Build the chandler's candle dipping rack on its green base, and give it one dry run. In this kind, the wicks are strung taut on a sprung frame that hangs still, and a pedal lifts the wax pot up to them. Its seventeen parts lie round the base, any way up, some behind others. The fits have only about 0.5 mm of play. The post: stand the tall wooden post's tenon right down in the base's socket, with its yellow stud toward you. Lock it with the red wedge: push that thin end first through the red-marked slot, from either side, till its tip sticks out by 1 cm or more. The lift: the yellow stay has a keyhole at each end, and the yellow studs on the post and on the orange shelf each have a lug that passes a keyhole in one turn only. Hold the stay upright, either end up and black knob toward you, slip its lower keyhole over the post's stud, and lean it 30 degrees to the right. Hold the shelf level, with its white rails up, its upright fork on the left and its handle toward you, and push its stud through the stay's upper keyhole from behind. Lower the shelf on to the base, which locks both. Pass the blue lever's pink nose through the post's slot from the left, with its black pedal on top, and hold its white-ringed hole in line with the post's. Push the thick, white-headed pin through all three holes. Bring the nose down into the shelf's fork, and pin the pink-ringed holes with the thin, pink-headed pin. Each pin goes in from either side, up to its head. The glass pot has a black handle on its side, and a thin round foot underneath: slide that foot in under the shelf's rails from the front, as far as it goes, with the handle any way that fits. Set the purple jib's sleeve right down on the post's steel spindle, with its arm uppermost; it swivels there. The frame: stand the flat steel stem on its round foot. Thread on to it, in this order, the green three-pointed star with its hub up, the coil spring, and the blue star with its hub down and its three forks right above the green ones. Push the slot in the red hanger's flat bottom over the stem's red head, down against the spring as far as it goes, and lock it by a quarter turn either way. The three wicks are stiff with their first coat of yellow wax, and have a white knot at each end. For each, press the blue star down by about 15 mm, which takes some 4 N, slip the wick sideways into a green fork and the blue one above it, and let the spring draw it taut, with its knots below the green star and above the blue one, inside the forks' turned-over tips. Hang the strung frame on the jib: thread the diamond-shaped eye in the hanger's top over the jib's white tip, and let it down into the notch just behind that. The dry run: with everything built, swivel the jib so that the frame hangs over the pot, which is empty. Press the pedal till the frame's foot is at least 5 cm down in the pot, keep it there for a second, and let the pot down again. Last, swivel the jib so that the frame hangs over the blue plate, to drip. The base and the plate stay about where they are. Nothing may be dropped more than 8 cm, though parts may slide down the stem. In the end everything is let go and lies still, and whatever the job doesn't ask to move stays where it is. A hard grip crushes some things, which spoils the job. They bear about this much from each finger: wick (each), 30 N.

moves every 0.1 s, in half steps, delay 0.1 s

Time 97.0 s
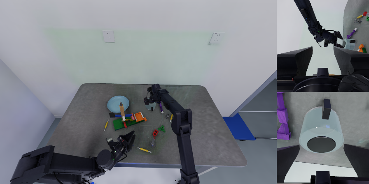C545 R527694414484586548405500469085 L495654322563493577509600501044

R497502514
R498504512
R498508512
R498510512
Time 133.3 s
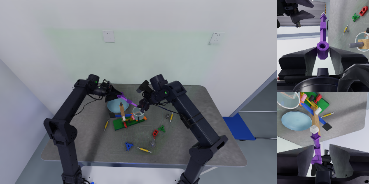C545 R500631351438574524453489412028 L474629372596528500472596500024

R545532461504516495500 L500504500471490502490
R541536464503516497500 L498506499462486505490
R539540465503516497500 L498506499459484506490
R536544467505516498500 L496508499459484506490
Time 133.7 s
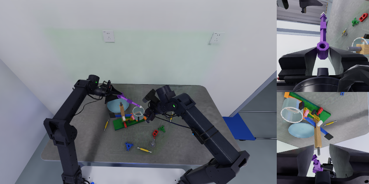C545 R509638343443576530445492417028 L474630372596528500472594482024

R535546470505514498500 L498508499459484506490
R531548473505514498500 L498510499459482508490
R531552475504514500500 L498510499459482508490
R528554476504514500500 L499508497459484506490
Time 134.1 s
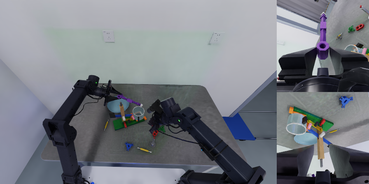C545 R515649335447577535438494421028 L473631372595531502473586457024

R527556480504514500500 L498508499459484506490
R523556483504514500500 L499510497457484507490
R523558485504512500500 L499510497457482507490
R520558486506512500500 L498512499457482507490
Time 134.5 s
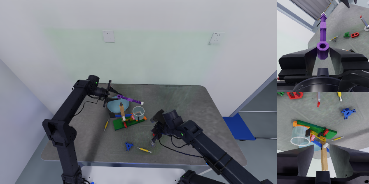C545 R521661330452578540433496426028 L473631372594533502476572435024

R520560486506512500500 L498512499457482507490
R519560490506512500500 L498510499457484507490
R516560491506512500500 L498512499457484507490
R512560496506512500500 L498516499457484507490
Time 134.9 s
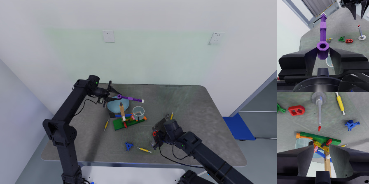C545 R525674326455578544428498430028 L473632373593536502481553417024

R511556500506512500500 L499516497459484508490
R507534505506510502500 L499512497470488506490
R502524505506508502500 L498510499474490505490
R502524507506506502500 L498510499476492506490
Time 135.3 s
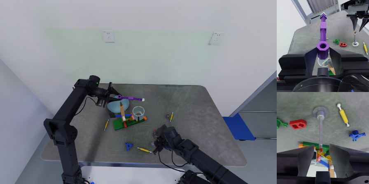C545 R527685325459578547424499435028 L473634372593538501487535407024

R502526505504506501500 L498510499476492506490
R502520505504506501500 L498512499481492506490
R502514507504504501500 L498510499483492506490
R500506506 L498510499490494505490
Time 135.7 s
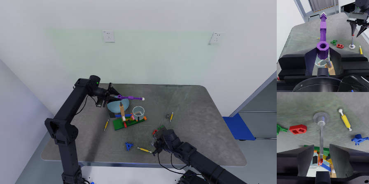C545 R527690325460578549423500436028 L473634373592539500490525404024

R500500506 L498510499479492505490
R500496504 L499512497467488507490
R500496504 L499516497467488507490
R500496504 L499522497474490505490
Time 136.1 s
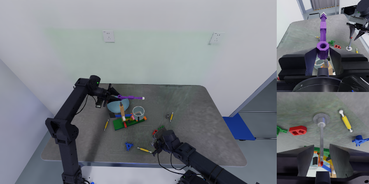C545 R527691325460577549423500437028 L473635373592540500493516402024

R500496504 L498526499481494506490
R501496503 L498522499485494505490
R501496503 L498516499490496505490
L498512499494496504490
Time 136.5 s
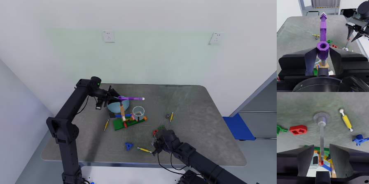C545 R527691325460577550423500437028 L473638373591541499496505400024

L498506499
L498504499
hold
L499502497
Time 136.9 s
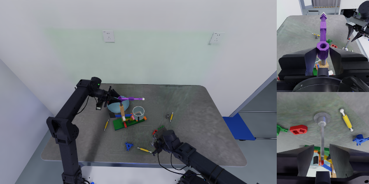C545 R527691325460577550422500437028 L473639373591541499497503400024

hold
hold
hold
hold
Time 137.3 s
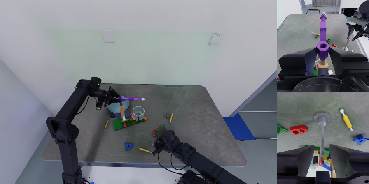C545 R527691325460577550422500437028 L473639373591542499498502400024

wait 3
L500506500
L499510497499498497490
L500512500
L501508503
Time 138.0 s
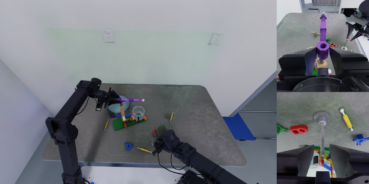C545 R527691325460577550422500437028 L472641372591542499499501400024

L500508504
L499512502
L499508502
L499504502
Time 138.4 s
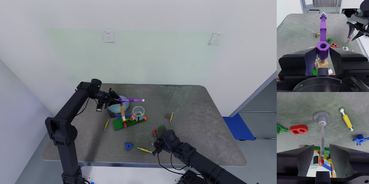C545 R527691325460577550422500437028 L473642372591541500499502400024

hold
hold
L500508500
L500514500
L500516500
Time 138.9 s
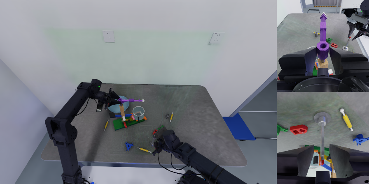C545 R527691325460577550422500437028 L473643372591542500499502400024

L500508500
L500508500
L500510500
L500514500
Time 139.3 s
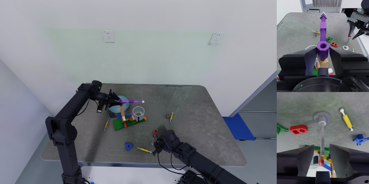C545 R527691325460577550422500437028 L473646372591542500499501400024

L500510500
L500510500
L500510500
L500514500
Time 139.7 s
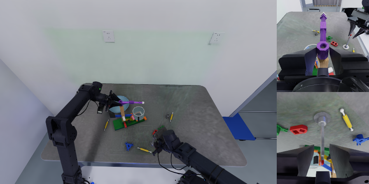C545 R527691325460577550422500437028 L472648372591542500499501400024

L500508500
L500510500
L500512500
L500516500
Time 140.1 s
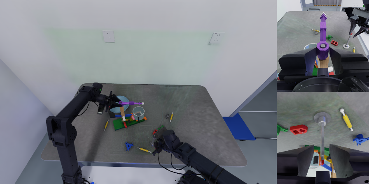C545 R527691325460577550422500437028 L472650372591541500499501400024

L500512500
L499512502
L499512502
L500510500
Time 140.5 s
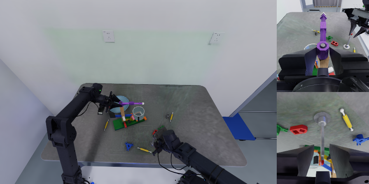C545 R527691325460577550422500437028 L473650372592540500499502400024

L500512500
L499512502
L499510502
L500510500
L500508500
L500504500499500502524
L498498499500500500524
L498496499500500500521
L498484499
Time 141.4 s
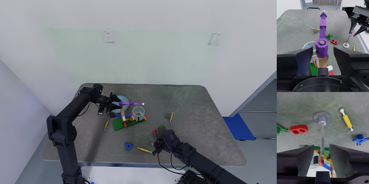C545 R527691325460577550422500437028 L472652372591542499499500400044

R491518512 L497484501
R480536525 L499484502
R480536525 L495482502
R485522518 L489480502
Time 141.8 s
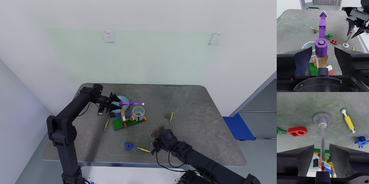C545 R525695328460578549422500437028 L472652372591542499499500400046

R492508510 L468472499
R497504503 L448466497
R499504497502500501472 L449480476507508503500
R501504498500500500472 L465500457516514508500
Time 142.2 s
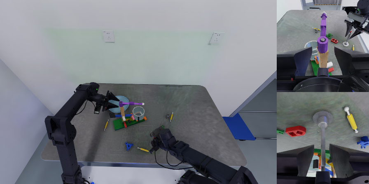C545 R524696330460577550422501437022 L466649372590543500499502400046

R499504497500500500484 L483518442524520516500
R501504498498500499495 L489520440531522520500
R501504498498500499495 L494524442535522522500
R501504498498500499495 L497526445535524522500
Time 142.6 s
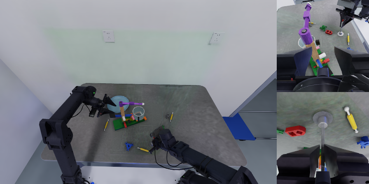C545 R524696330460576551422501437006 L462653362585553496487513402046

R501504496 L499528452535524522500
R501504496 L498528454535524522500
R501504496 L499528457535522522485
R501502496 L501528458536522522485
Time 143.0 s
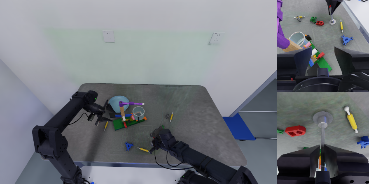C545 R524696330460576551422501437006 L462659351575565494469527409044

R501502496 L502528460536522522490
R501504496 L503526463536522522500
R501502496 L504526467535522522500
L506526468535524522500
